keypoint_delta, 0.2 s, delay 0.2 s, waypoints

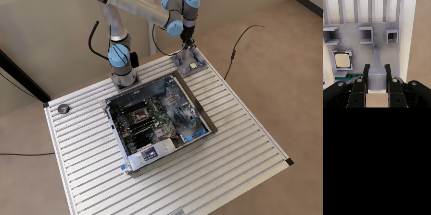R 155 861 903, 0 100 0, -47 0 88, 26. Camera 997, 0 89 46, 100 0 0

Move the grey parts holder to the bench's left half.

R499505500488501522512501477
